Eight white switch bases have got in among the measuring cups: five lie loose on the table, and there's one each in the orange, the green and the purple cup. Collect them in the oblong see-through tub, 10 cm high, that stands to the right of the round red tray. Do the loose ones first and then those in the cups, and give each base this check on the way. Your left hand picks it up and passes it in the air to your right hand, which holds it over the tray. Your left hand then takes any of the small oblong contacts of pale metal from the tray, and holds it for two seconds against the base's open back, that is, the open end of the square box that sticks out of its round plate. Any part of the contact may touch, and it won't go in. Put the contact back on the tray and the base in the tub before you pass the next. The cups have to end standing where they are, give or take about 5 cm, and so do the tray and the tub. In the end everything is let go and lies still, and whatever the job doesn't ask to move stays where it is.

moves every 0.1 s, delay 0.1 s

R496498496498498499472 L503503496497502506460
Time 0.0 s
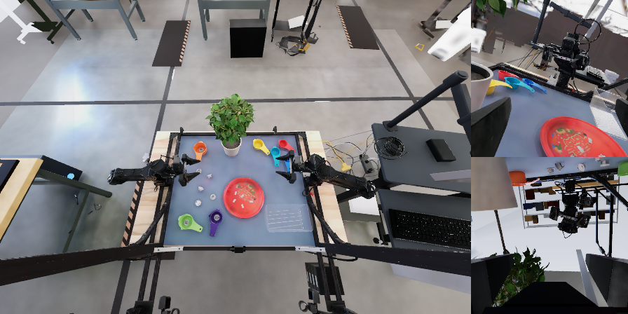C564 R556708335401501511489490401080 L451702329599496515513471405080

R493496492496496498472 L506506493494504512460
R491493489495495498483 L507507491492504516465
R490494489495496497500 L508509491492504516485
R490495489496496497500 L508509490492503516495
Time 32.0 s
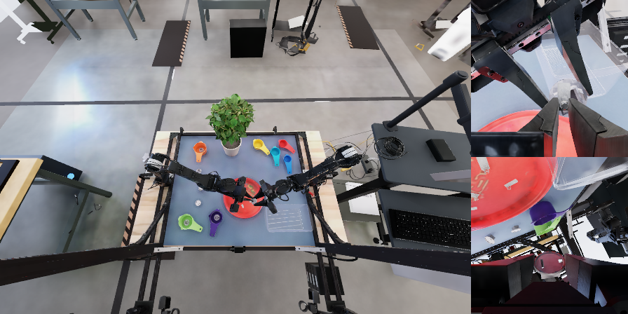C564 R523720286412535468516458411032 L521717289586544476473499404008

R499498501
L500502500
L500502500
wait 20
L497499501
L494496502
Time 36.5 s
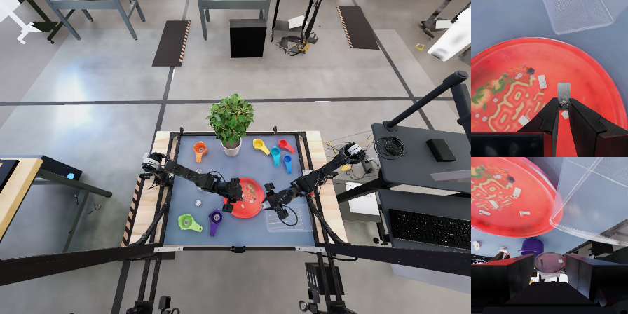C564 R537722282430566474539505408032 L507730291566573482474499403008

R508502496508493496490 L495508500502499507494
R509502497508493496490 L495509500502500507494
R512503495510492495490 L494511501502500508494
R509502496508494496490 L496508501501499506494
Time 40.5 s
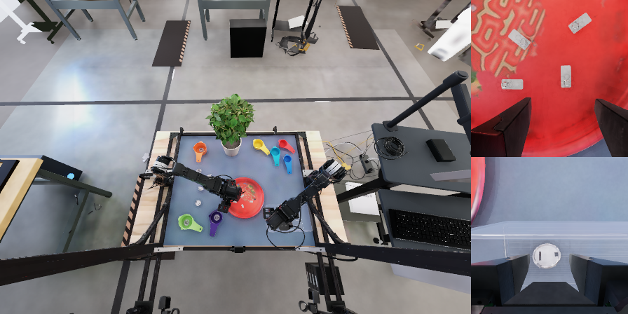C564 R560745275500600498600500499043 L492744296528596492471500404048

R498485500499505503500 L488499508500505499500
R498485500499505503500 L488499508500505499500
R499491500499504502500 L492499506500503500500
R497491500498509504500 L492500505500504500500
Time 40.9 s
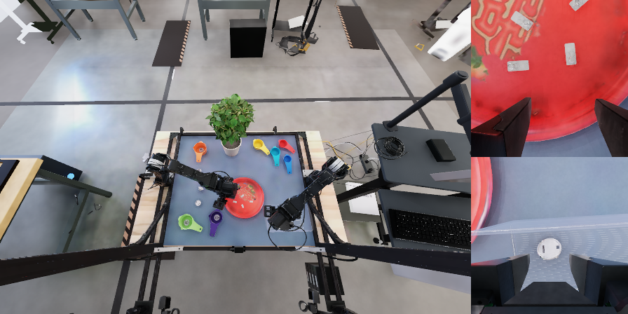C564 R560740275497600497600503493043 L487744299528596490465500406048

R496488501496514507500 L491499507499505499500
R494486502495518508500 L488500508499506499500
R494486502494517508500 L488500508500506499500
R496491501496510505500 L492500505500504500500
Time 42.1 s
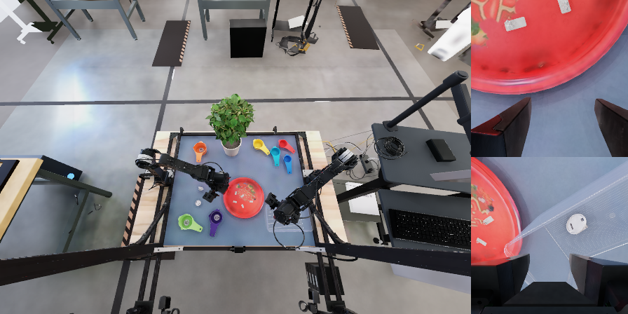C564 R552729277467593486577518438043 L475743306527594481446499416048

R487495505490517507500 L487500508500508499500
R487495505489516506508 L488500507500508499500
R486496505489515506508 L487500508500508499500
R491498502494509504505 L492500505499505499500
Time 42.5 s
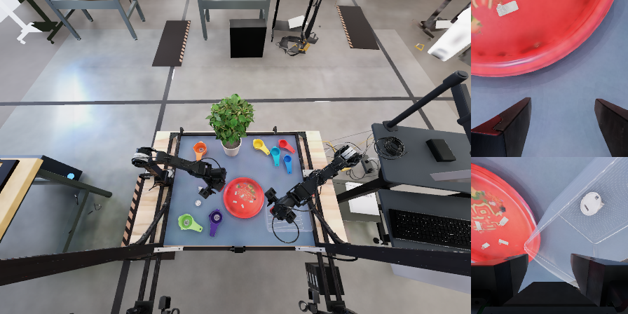C564 R546727279455588483559514420051 L471743309526594477437499422048

R491499503493509503500 L492500505499504499500
R489498504490512505500 L490500506500506499500
R487498505488515506500 L487500508500508498500
R486497504488514505500 L488500508500508498500
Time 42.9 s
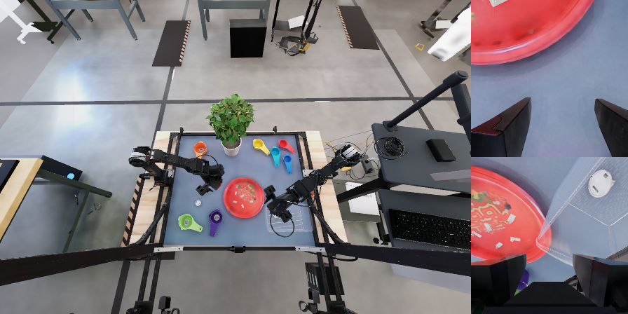C564 R542726280446582480545507411051 L467743312526593474431500428048

R491498503492508503500 L492501505499505499500
R492498503492507503500 L493500505499504499500
R492498502491508503500 L492500506500505499500
R491497503491509503500 L492500505500505499500
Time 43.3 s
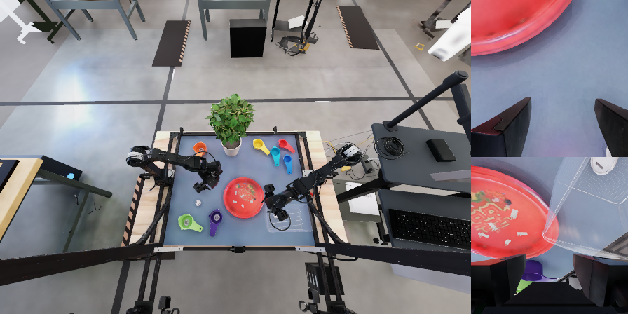C564 R538726282440577478532498405051 L463743314526592471426500433048

R492497503492508503500 L493500505500505499500
R493498503492507503500 L493500505500504499500
R493498502492507503500 L494500505500504499500
R494498502493506502500 L495500504500504499500
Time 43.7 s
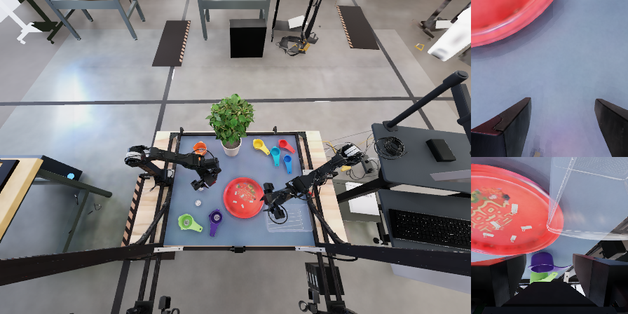C564 R535725283435572477522489403051 L461743316525592469422501438048

R494498502494505502500 L496500504499504499500
R495498502494504502500 L496500504499503499500
R496498501494504502500 L496500504
R496498501495504501500 L496501504500503499500
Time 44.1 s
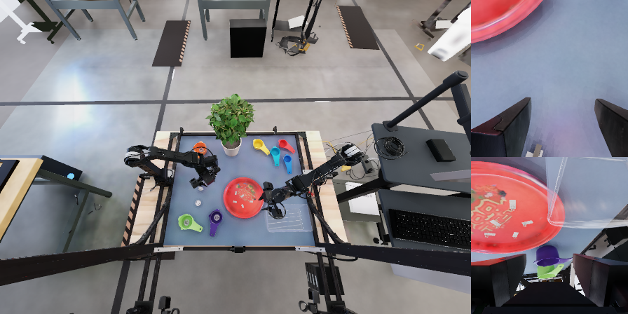C564 R533724284431568475516481403051 L459743318525591467419501441048

R495498501495504501500 L496501504500503499500
R496498501495504501500 L497500504
R496498501495504502500 L497499503500502499500
R496499501495504502500 L497500504500503499500
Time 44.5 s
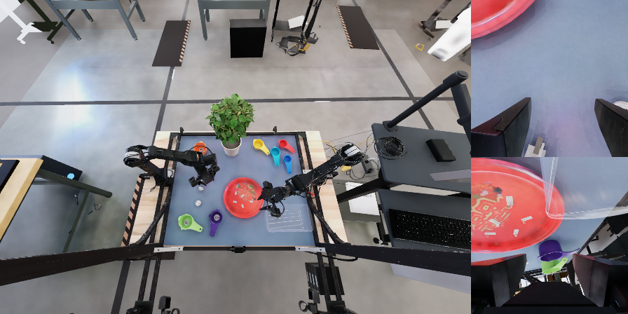C564 R531724284429566475511475404051 L458743319525591466418502443048

R496498501495503502500 L497501504500503500500
R496498501494503501500 L497500504500503500500
R496498502494504501500 L497500504500503499500
R496499502494504501500 L497500505
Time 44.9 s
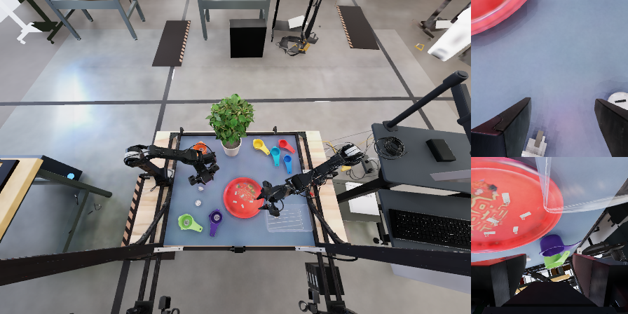C564 R529723285426562474507468406051 L457743321525590465415502447048

R497499501497502501500 L498500502
hold
hold
hold
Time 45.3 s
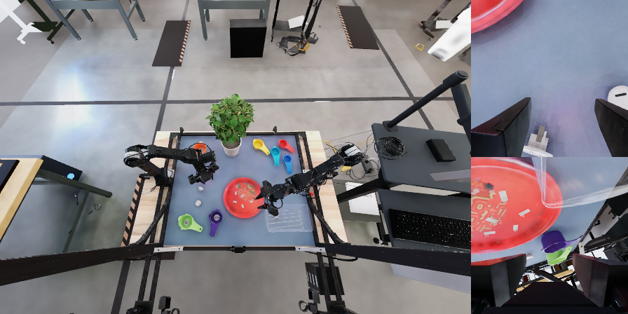C564 R528723285425561474505466406051 L457743321525590465415503448048

hold
R496498501493504501500 L498500505499503499500
R492496503486508503500 L496500511499507498500
R492497503483510504500 L495500514499508497500
R493497502483510504500 L495501514499508497500
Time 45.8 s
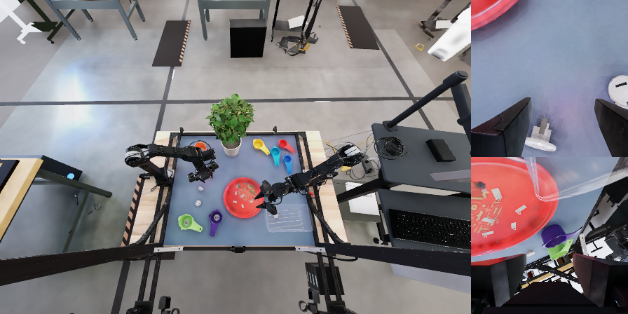C564 R526721286420554472498452412051 L455743325524589462411504454048

R494497502482509503500 L496501515499507498500
R495498502482508503500 L497500515500507498500
R498499501489505502500 L499500509500504498500
R498499501489505502500 L499500508500504498500
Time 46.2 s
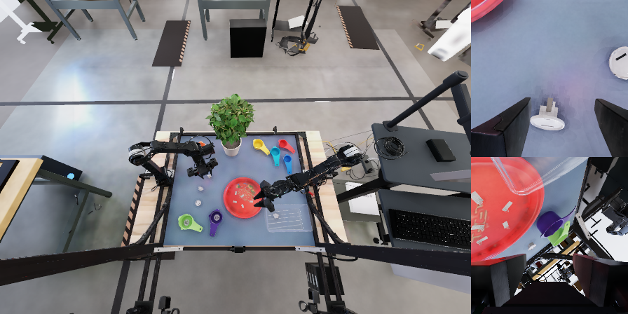C564 R524720286415544471491433426051 L454743330524588458408507462048

R497499501487505502500 L498500511499504498500
R497498501489504502500 L499500509500504499500
R499500500495502501500 L499500508500504499500
R500500500498501501500 L498501508499504498500
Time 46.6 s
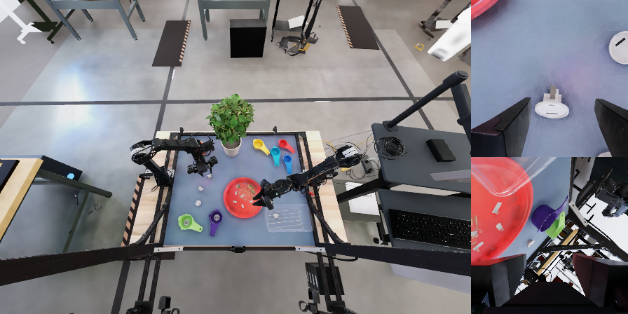C564 R523720287413539470489425435051 L453743333523587457406508466048

R500501501498501500500 L498500511499504498500
R499500500498501500500 L498500509500504498500
R500501500498501500500 L499500508500504498500
R500500500 L498500507499503499500
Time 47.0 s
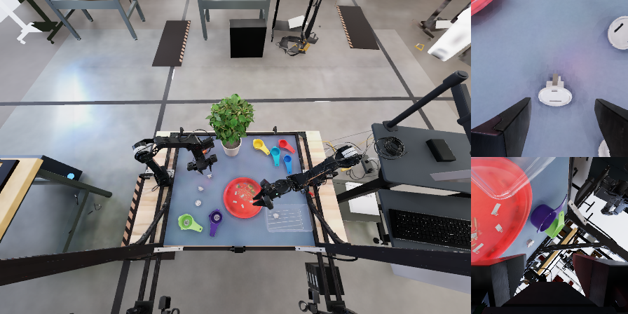C564 R523720287412537470489423437051 L452743337523586454405511471048

R500500501498501500500 L499500507500503499500
R499500501497501500500 L499500506500503499500
L499500506
L499500506500502499500
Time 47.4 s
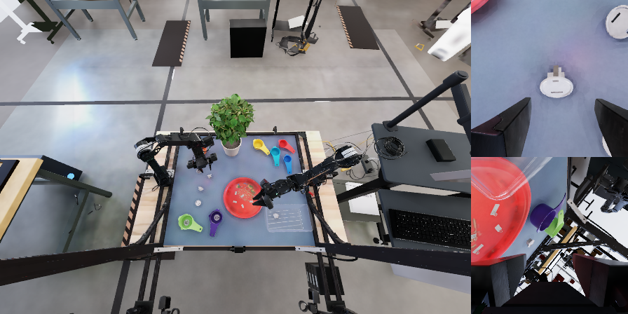C564 R523720287412537470488422439051 L452743339523585453404512474048

R500500500499500500500 L499500504
L500500504500503499500
L499500505500504498500
L499500505499504498500
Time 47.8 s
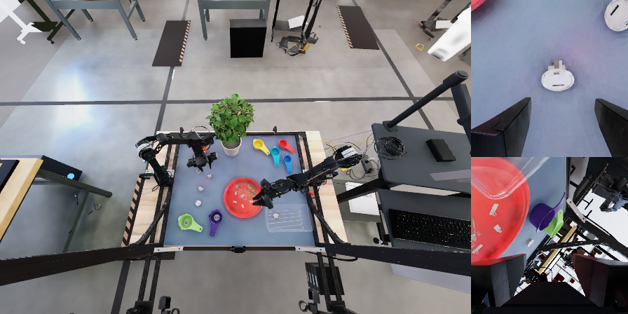C564 R523720287412536470488421439051 L452743341523585452403514478048

L500500505499504498500
L500500505500503498500
L499500505500503498500
L499500505500504498500
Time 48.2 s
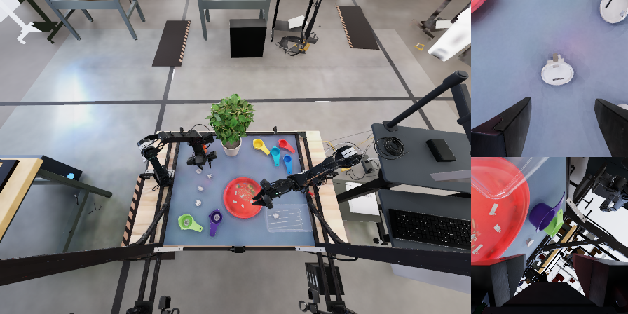C564 R523720287412536470488421439051 L452743343523584450403516482048

L499500505499503499500
L500501502
hold
hold
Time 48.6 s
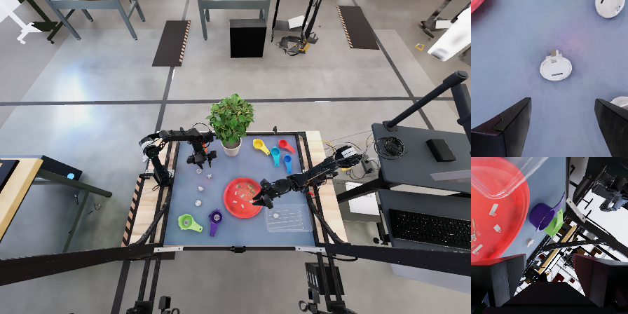C564 R523720287412536470488421439051 L451743344522583449403517485048

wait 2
L503506493501499500500
L506511486502497500500
L507514483502495500500
L507514485502495501500
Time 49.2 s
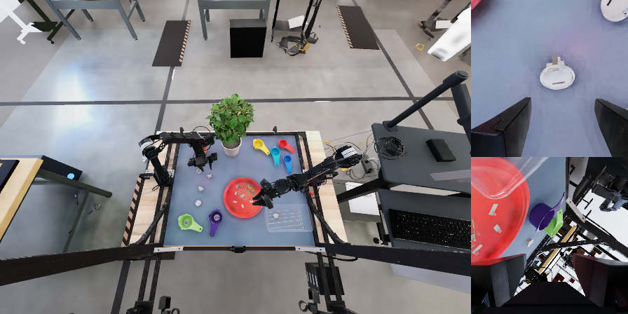C564 R523720287412536470488421439051 L453747340524584451403517482048

L506513489502497501500
L505511492
L503508495
L502508495
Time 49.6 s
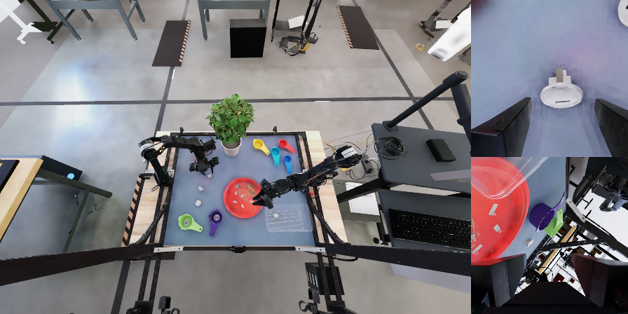C564 R523720287412536470488421439051 L455751336524585453403516480048

L502506496
L501505497
L500502499500500500460
L500501500500500500460
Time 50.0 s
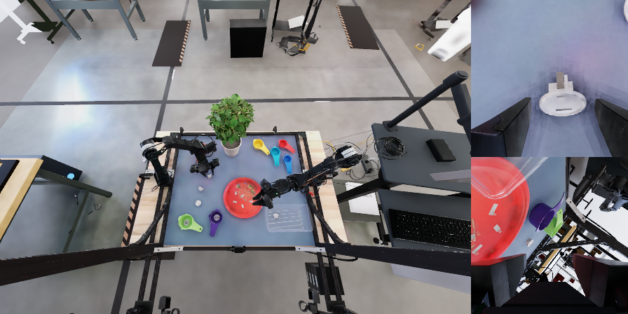C564 R523720287412536470488421439051 L455753335524585453403516480037

L500500500500500500464
L500500500500500500469
L500500500500500500469
L500500500500500500469
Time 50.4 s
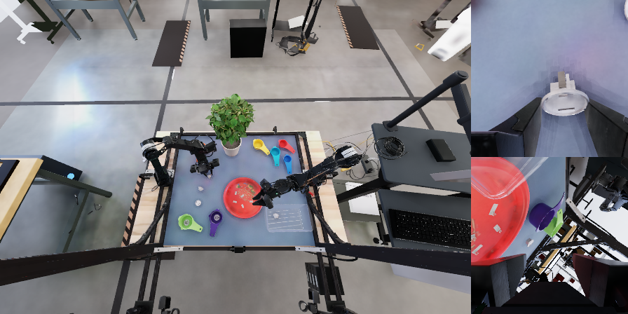C564 R523720287412536470488421439051 L455753335524585453403516480032

L500495500
L500489500
L500481500
L500476500
L500484500
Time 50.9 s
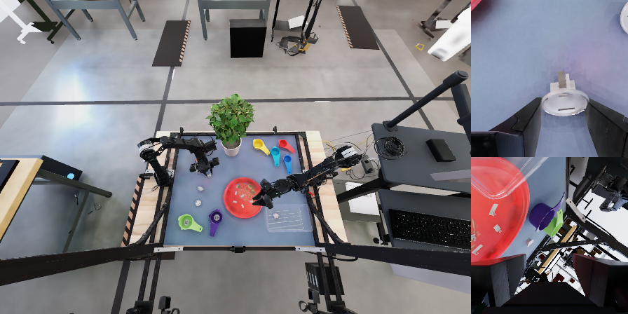C564 R523720287412536470488421439051 L456746335524585454403517480032

L500494500
hold
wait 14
L505500490500499499490
L511501480500498498490
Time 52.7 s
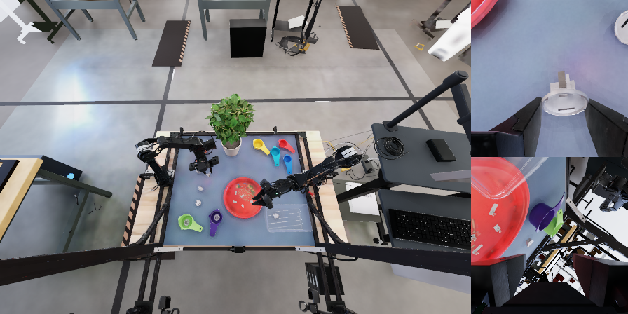C564 R523720287412536470488421439051 L456745334524585454403517480032

L515499475501497498490
L516498476501497498490
L518495478501497497490
L520493480501496497490
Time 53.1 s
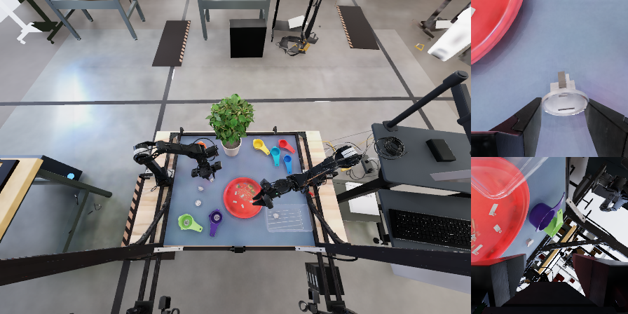C564 R523720287412536470488421439051 L462744324529585456405520476032

L522490482501496496490
L523487484501496496490
L523486486502496496490
L524486486502495496490
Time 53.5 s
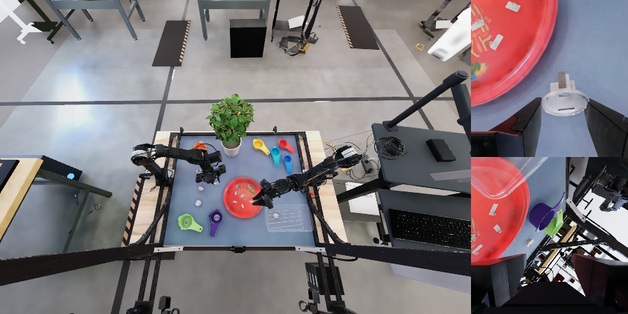C564 R523720287412536470488421439051 L471740318536584460408526472032

L524486486502495496490
L524486486501495495490
L523487486501496495490
L523487486502496495490
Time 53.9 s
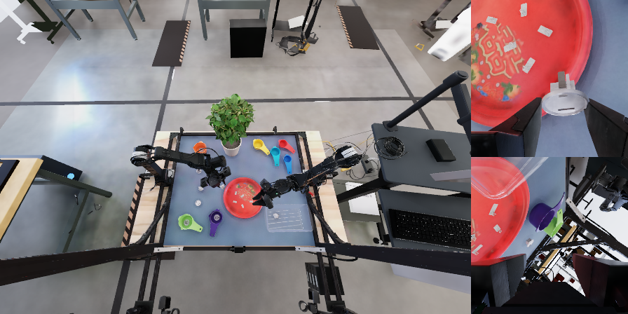C564 R523720287412536470488421439051 L481735312544583464411532467032

L524486486502495496490
L524487486502495496490
L524486486501495495490
L523487486501495495490
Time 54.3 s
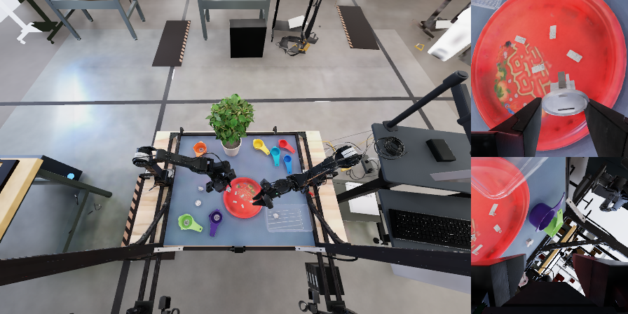C564 R523720287412536470488421439051 L491730306551581470416539463032

L523486486501495495490
L523487487502495496490
L524486486502496496490
L524486486501496496490
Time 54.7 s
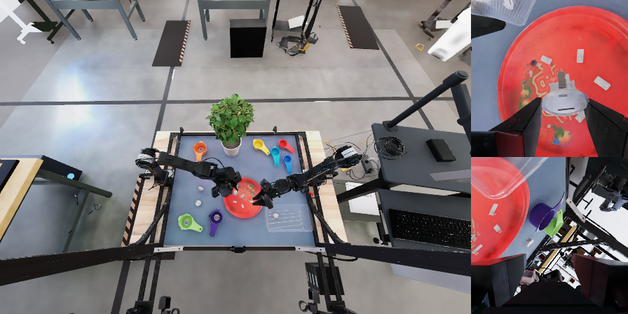C564 R523720287412536470488421439051 L500725301557578476421545459032

L523487486501496496490
L523487486501496496490
L523487486501496496490
L523487487501497496490
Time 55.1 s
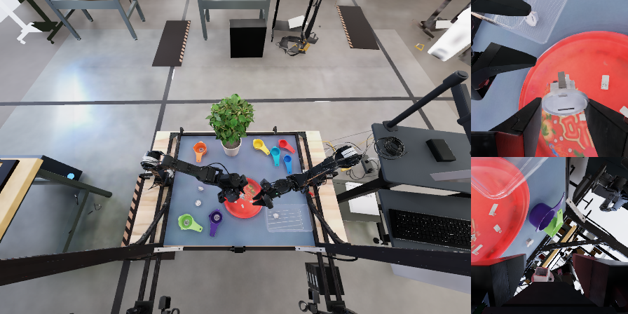C564 R523720287412536470488421439051 L510720295563575480426550456032

L522490487501497497490
L520492489501497497490
L512497494
L509500496
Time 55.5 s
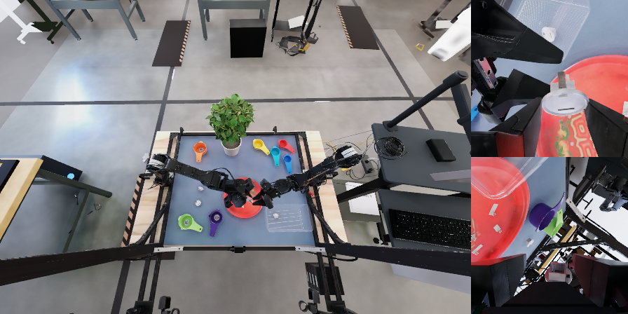C564 R523720287412536470488421439051 L517717290567573484430554454032

L510502496500499499490
L508501497
L506502498
L506503498
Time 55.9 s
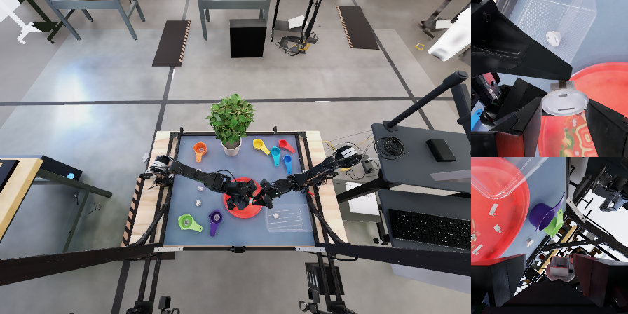C564 R523720287412536470488421439051 L520718289567572484430555453032

L504503499
L503504499
L503503500
L502502500
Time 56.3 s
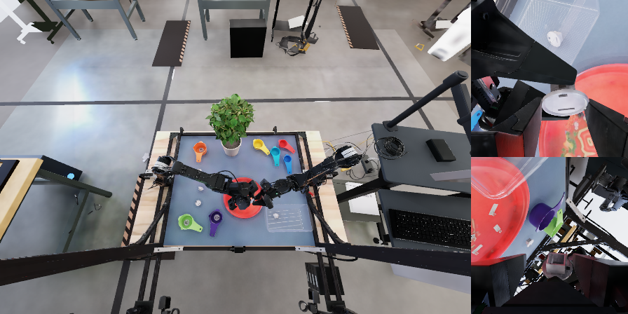C564 R523720287412536470488421439051 L522719289567572484430555453032

L502502499
L504503500
L503502500
L503502500
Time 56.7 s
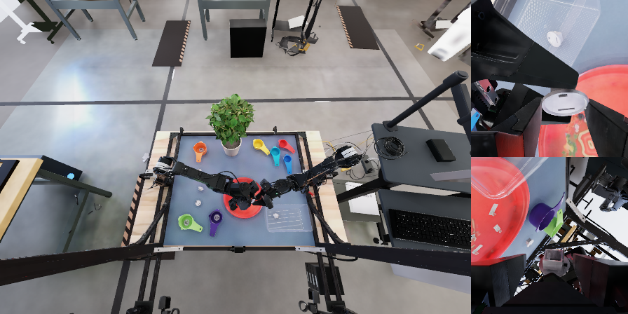C564 R523720287412536470488421439051 L523720289567572484430555453032

L503502499
L502502499
hold
hold
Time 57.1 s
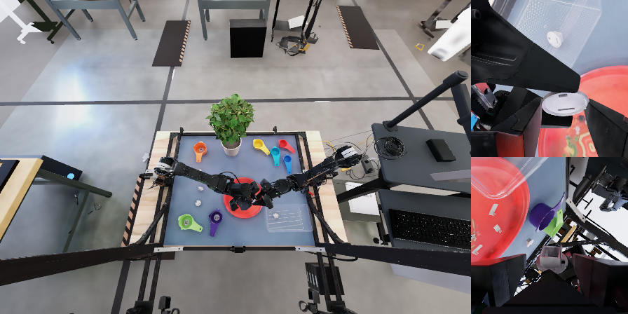C564 R523720287412536470488421439051 L523721289567572484430555453032

hold
R501501500501500501460
R500501500500500501460
R500500500500500500461
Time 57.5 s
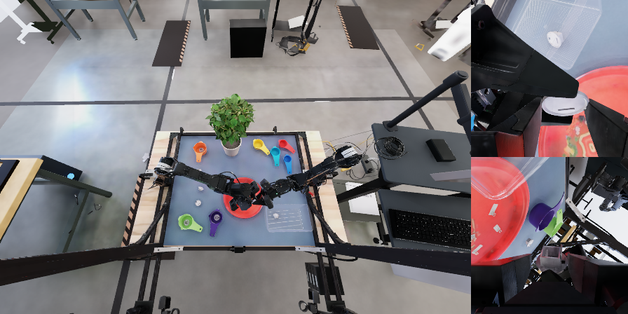C564 R523720287411535470489421440032 L523721289567572484430555453032

R500501500500500500468
R500500501500500500468
R501501500500500500468
hold
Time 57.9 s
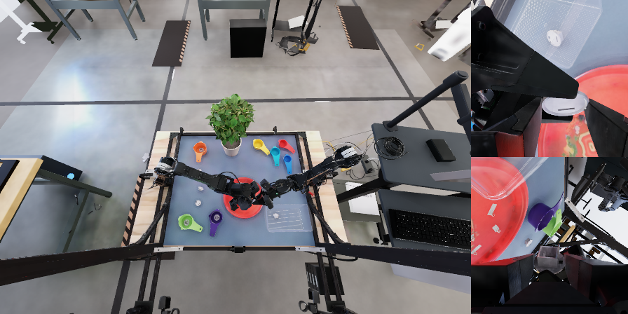C564 R523720287412535470489421440032 L523721289567572484430555453032

hold
hold
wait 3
L500500500500499500514
L500500500500500500512
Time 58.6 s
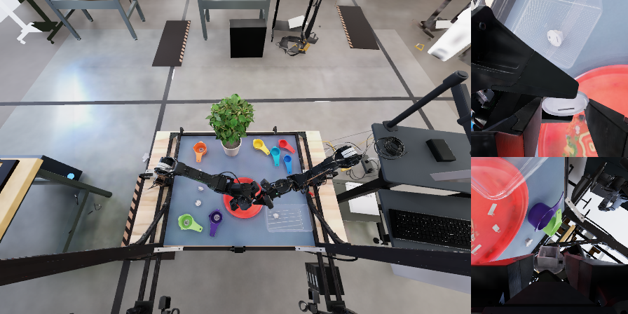C564 R523720287411535470489421440032 L523721289567572485431555453033

L500500500500500500510
hold
hold
hold
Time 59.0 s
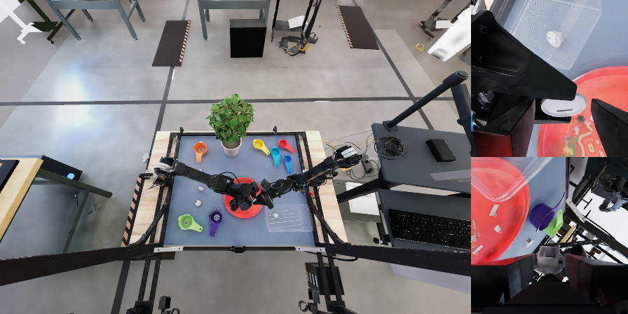C564 R523720287412536470489421440032 L523721288567572484430554453043

L495496501
L491492502
L489490503
L489492503
L488498503499499502500
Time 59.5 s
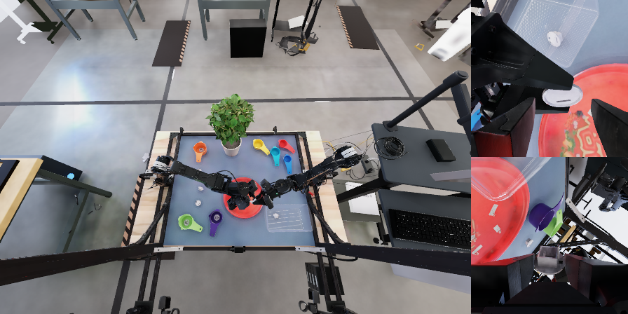C564 R523720287412536470489421440032 L520718289567572484431555453043

L487502503498497503500
L487507503497496504486
L488509503496495504486
R500501500503500493490 L489511502496495505490
